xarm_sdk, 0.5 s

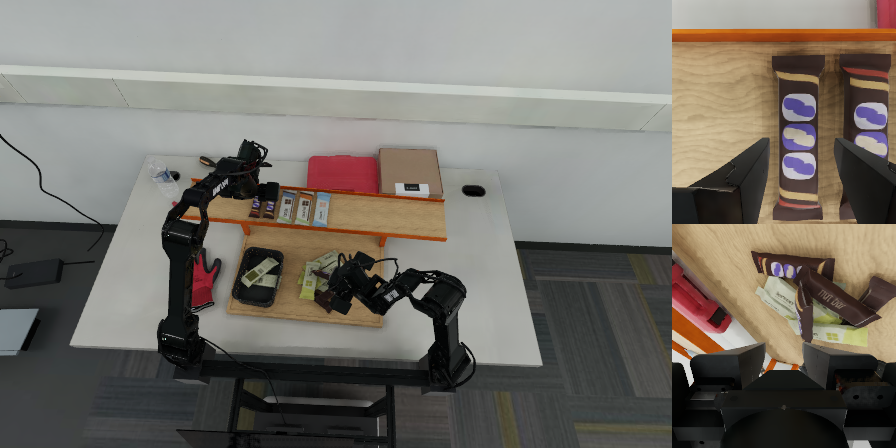R 268 -59 155, 57 39 -72, -81 42 -41, 38. L 502 250 212, 29 -3 -96, -3 -100 2, 37. Camera -164 -39 1213, 51 1 -86, 7 -100 3
right.set_servo_cartesian([267.7, -59.5, 155.2, -150.4, 33.7, -99.6])
right.set_gripper_position(400)
left.set_servo_cartesian([502.1, 250.3, 211.6, 178.8, -16.9, -1.2])
left.set_gripper_position(391)

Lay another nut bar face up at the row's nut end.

right.set_servo_cartesian([267.4, -44.6, 143.5, -146.2, 32.8, -92.4])
right.set_gripper_position(385)
left.set_servo_cartesian([489.9, 250.5, 230.6, 178.8, -16.9, -1.3])
left.set_gripper_position(679)
